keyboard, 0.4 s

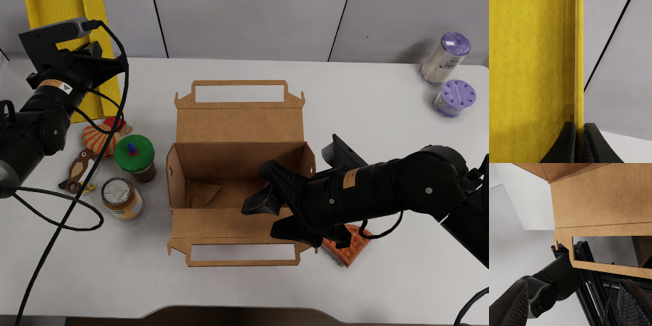R 33 552 165, -70 71 2, 66 66 -35, 52. L -247 578 460, 9 39 92, 96 -27 2, 5. Camera 863, 1 91 40, 100 -1 0

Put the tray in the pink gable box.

R> a9 r25 w9 k6 e4 j7 z11 L> d31 r33 s33 i7 e4 l8 x5
